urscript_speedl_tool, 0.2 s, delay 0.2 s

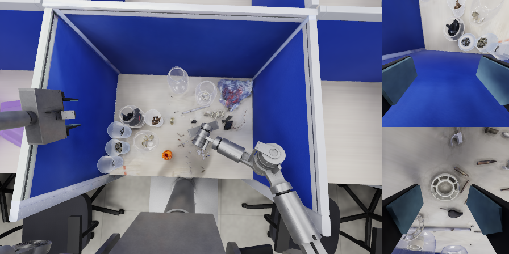R 59 939 91, -2 100 5, -95 0 -30, 60. L -420 561 118, 3 96 29, -1 29 -96, 82. Camera 982, 0 99 12, 100 0 0

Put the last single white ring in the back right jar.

speedl(in_tool([0.000, -0.001, 0.045, 0.00, 0.00, 0.00]), a=5) # right
rq_move(81) # right
speedl(in_tool([0.000, 0.000, 0.000, 0.00, 0.00, 0.00]), a=5) # left
rq_move(0) # left
